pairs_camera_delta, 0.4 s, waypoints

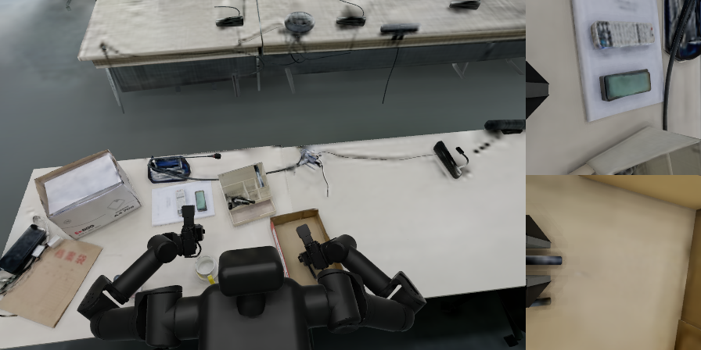R 184 356 1368, -12 28 95, 91 -36 22, 27. L -284 229 1365, -2 -8 100, 100 -6 2, 0. Camera 1366, -1 -55 -84

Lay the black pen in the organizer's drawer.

R: position x=-1 y=+4 z=+2 rotation rx=-0.6 ry=+0.1 rz=+0.0 grip=-27 | L: position x=+0 y=+0 z=+0 rotation rx=+0.0 ry=-0.1 rz=+0.0
